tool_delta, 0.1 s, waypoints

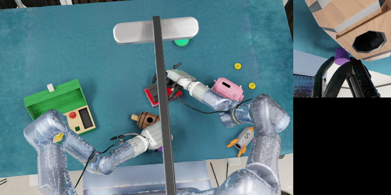R 47 1280 510, -82 46 -35, -39 0 92, 72, tips -13 83 132, -24 142 147, -25 78 85, -39 80 71, -56 81 63. L 50 1310 302, 28 87 -41, 82 1 57, 31, tips 32 92 122, 54 121 141, 40 78 77, 54 79 64, 69 81 54. Camera 1331, 0 94 35, 100 0 0

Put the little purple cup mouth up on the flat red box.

R501500496499500500509t500500500i500499500 L500501500499500500469m500500500
